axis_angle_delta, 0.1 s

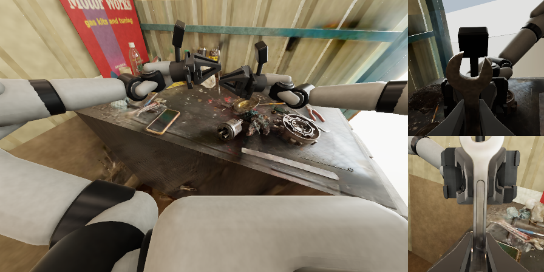R 467 -1 215, -4 100 7, 98 3 17, 12. L 460 20 260, 1 -99 11, -99 -3 -17, 11. Base. Camera 64 59 373, 70 0 -71, 0 -100 0

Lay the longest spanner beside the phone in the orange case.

right position: 0.2 0.0 0.1; rotation: 0.44 0.17 -0.88 0.7; gripper: 2.6
left position: -0.1 0.0 -0.1; rotation: 0.76 -0.38 -0.52 0.2; gripper: 0.0
base: 0.0 0.0 0.0
